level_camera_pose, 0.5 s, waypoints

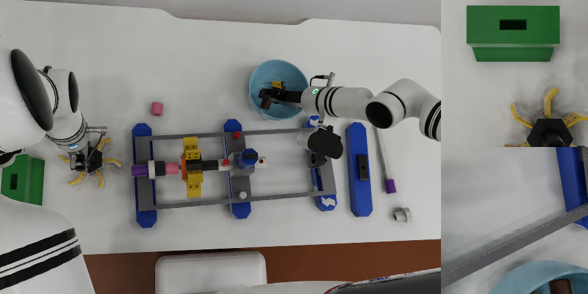R 261 824 326, -35 87 36, -91 -41 11, 38. L -141 780 166, -2 100 0, -4 0 100, 35. Camera 892, 16 96 23, 99 -17 0
R565706331465587536409459511038 L465695292498600500496500600035

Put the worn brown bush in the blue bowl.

R565706331465587536409459511049 L465695292499600499495500600036
